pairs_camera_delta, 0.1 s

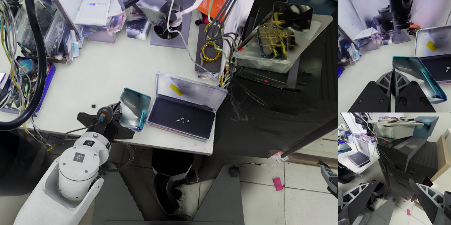R 407 110 665, -30 -49 81, 93 -33 15, 82. L -145 -24 769, 17 -59 79, 94 33 4, 2. Camera 800, 0 -36 -93

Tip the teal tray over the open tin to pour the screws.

L: position x=-22 y=+17 z=+15 rotation rx=+0.8 ry=+0.6 rz=-16.9 grip=-2
